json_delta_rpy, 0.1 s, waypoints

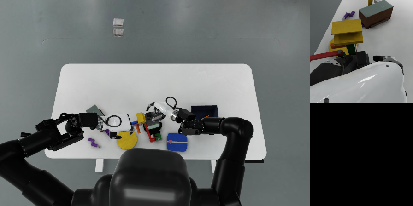R 418 6 137, -13 82 -56, 99 12 -4, 37, tips -19 114 202, -19 175 220, -32 110 174, -53 115 167, -72 125 156. L 282 104 245, -37 -15 -92, 36 -93 1, 40, tips 30 110 190, 32 184 200, 39 126 149, 60 131 142, 82 135 135. Camera 15 -40 1221, 40 1 -92, -2 -100 -2

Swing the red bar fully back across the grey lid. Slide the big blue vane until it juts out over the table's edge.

{"right": {"position": {"x": 0.3, "y": 0.6, "z": 0.8}, "rotation": {"roll": 0.6, "pitch": 0.0, "yaw": 0.1}, "grip": 0.49, "thumb": {"thumb_x": -0.1, "thumb_y": 0.4, "thumb_z": -0.2}, "index": {"index_x": -0.2, "index_y": -1.0, "index_z": 0.1}, "middle": {"middle_x": 0.0, "middle_y": 0.0, "middle_z": -0.1}, "ring": {"ring_x": 0.0, "ring_y": 0.0, "ring_z": -0.1}}, "left": {"position": {"x": -2.8, "y": -8.5, "z": -6.0}, "rotation": {"roll": 0.1, "pitch": -1.1, "yaw": -1.6}, "grip": 0.46, "thumb": {"thumb_x": 0.2, "thumb_y": 1.5, "thumb_z": -0.1}, "index": {"index_x": 0.2, "index_y": -1.8, "index_z": 0.1}}}
